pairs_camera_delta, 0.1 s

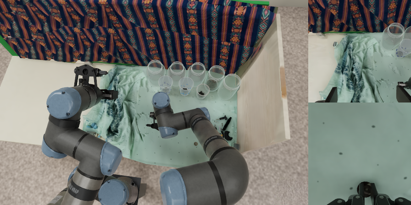R 46 97 1210, 5 35 93, -99 -10 10, 13. L -202 -42 845, 9 -14 99, 99 8 -8, 87. Camera 1186, -6 -35 -93

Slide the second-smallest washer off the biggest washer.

R: position x=+7 y=-12 z=-12 rotation rx=+0.1 ry=+0.0 rz=+0.0 grip=-13
